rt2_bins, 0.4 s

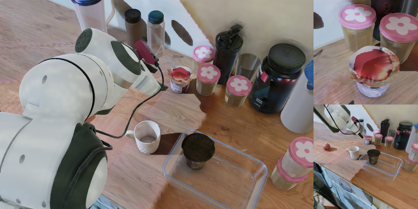R 630 74 117, 53 -34 -78, -54 -84 0, 78. Camera 41 -239 882, 52 28 -81, 48 -88 0

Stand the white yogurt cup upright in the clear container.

0 132 135 127 124 122 122 0
